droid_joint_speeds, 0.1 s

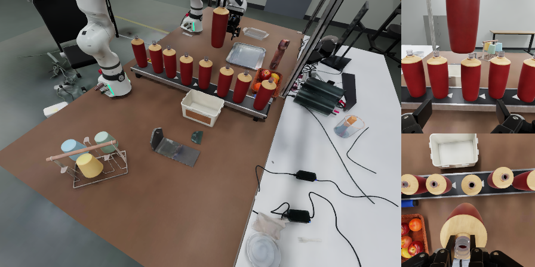R joints 21 13 16 -71 -4 84 127, 501 -192 501, 1 0 -100, -100 -1 -1, 24. L joints -14 21 -25 -116 -104 134 139, 485 -5 272, 3 -96 -26, -100 -4 2, 88. Camera 835 -1113 772, -22 55 -81, 89 45 6

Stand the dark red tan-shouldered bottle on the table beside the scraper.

[-0.16, -0.27, -0.12, -0.34, 0.06, 0.08, -0.27, 0.99, 0.00, 0.00, 0.01, 0.01, 0.02, -0.02, -0.01, 0.00]
